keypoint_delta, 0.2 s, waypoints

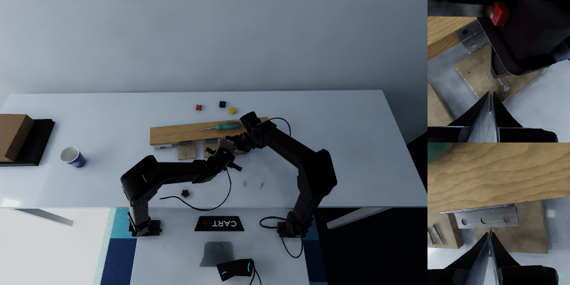R 88 900 473, -39 91 18, 91 40 -7, 3. L 62 912 453, 44 59 68, 83 2 -56, 3. Camera 933, -1 87 49, 100 1 0

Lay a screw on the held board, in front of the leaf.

R500506501504503499496499500 L500500500496500503504500497
